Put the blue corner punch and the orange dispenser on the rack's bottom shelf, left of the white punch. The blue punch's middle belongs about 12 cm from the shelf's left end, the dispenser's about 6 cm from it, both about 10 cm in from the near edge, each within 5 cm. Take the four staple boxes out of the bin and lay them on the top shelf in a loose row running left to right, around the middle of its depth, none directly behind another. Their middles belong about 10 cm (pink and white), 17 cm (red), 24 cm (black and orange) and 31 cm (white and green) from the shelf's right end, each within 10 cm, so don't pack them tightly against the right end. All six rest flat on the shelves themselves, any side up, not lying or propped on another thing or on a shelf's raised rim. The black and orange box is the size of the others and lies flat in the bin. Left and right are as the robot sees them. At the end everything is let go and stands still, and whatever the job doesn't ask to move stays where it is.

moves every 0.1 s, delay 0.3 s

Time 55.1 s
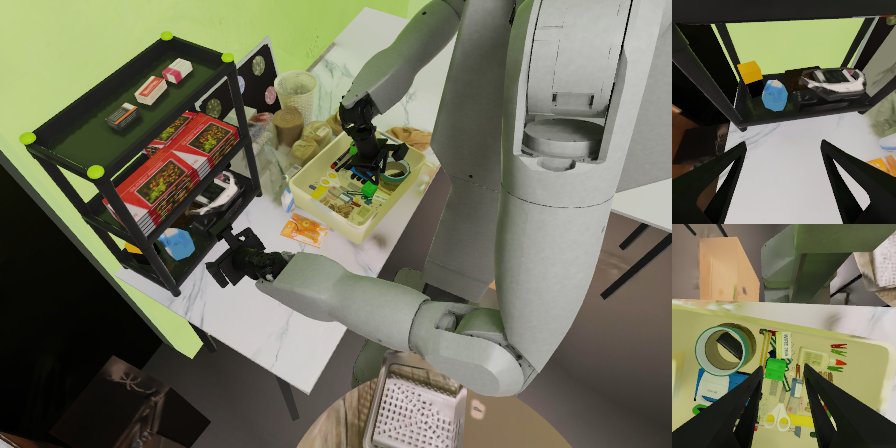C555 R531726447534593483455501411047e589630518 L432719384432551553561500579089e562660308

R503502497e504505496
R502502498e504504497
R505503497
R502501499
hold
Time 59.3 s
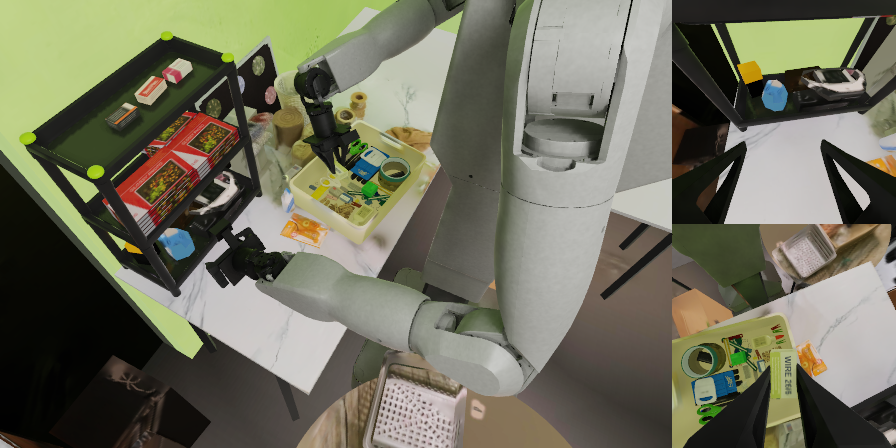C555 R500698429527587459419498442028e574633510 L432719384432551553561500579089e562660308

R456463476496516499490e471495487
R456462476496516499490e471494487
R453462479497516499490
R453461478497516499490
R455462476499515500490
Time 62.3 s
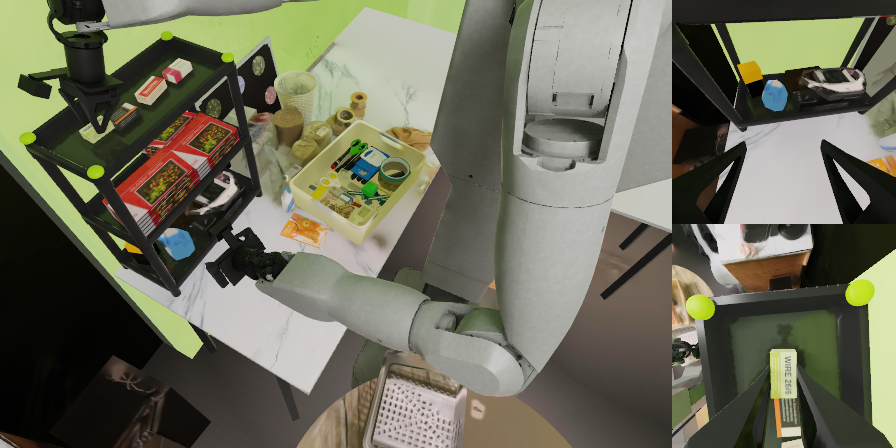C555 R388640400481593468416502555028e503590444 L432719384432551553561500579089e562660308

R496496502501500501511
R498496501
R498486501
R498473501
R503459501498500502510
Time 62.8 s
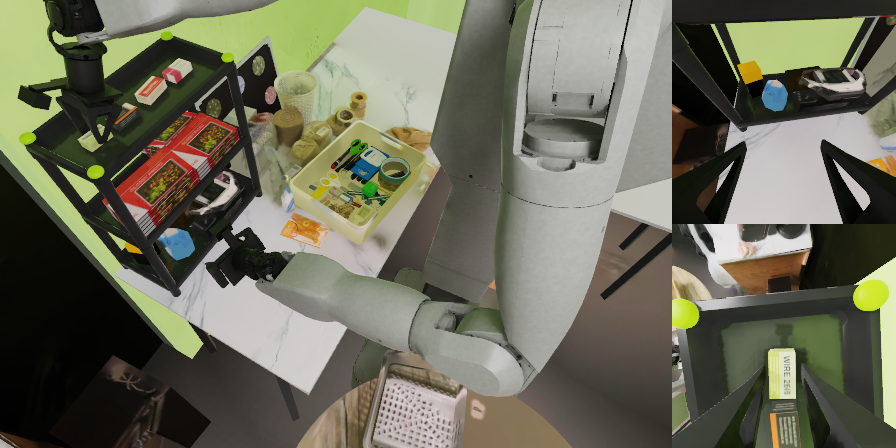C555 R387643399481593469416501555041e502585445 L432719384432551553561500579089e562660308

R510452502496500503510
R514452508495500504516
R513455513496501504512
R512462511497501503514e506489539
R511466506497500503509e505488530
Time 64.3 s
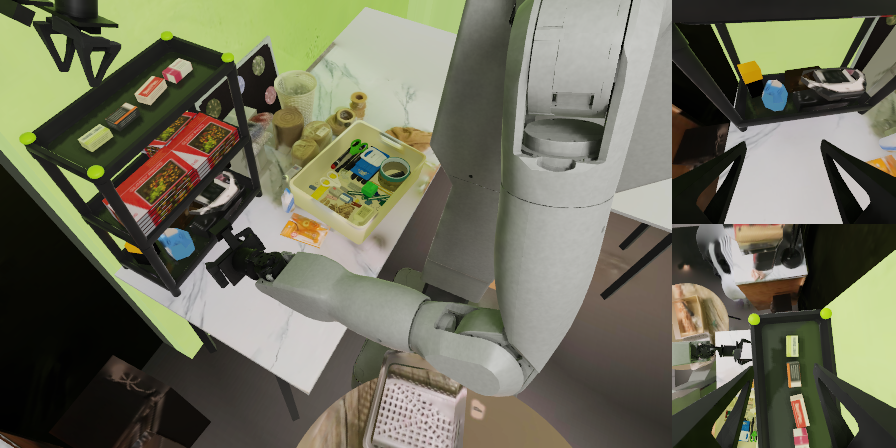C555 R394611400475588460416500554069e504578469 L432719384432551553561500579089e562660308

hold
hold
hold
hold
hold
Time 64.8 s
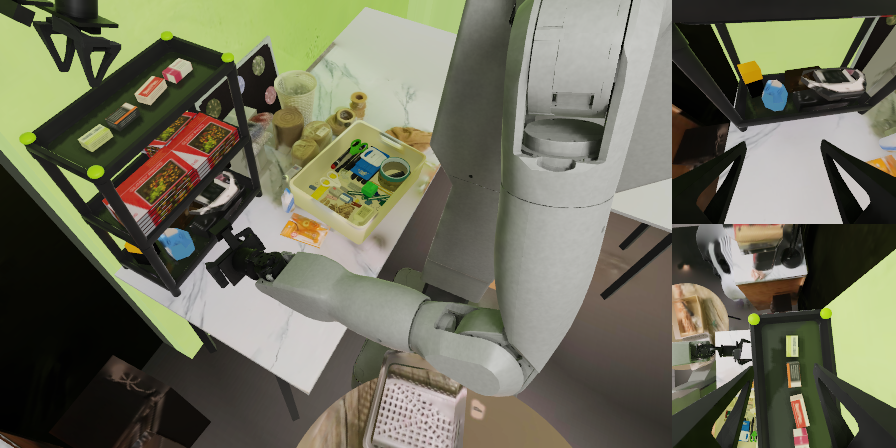C555 R394611400475588460416500554069e504578469 L432719384432551553561500579089e562660308

done
